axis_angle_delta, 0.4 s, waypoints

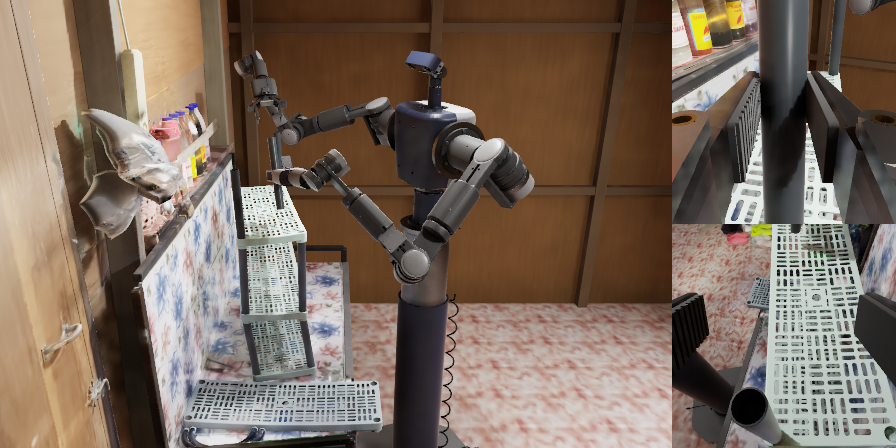R 453 -348 727, 8 82 -57, 99 -15 -7, 73. L 525 2 631, 3 -98 -19, -100 -3 -1, 23. Camera 943 1676 1097, -32 -88 -34, -94 34 0

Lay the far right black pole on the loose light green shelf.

right position: -2.8 -5.2 -1.1; rotation: -0.95 -0.05 0.32 15.6; gripper: 7.5
left position: 0.2 15.3 -0.7; rotation: 0.38 0.25 0.89 1.7; gripper: 0.0
